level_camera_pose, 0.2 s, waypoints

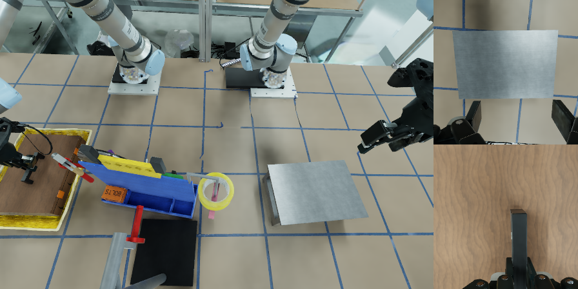R -624 706 278, 0 100 0, 100 0 -2, 15. L 398 401 224, 0 100 0, 100 0 9, 76. Camera 813, 5 87 49, 100 -5 0
R344677319500600500600500498015 L600600306500600500600500509076

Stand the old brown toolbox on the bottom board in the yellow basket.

R344678319500600500600500500000
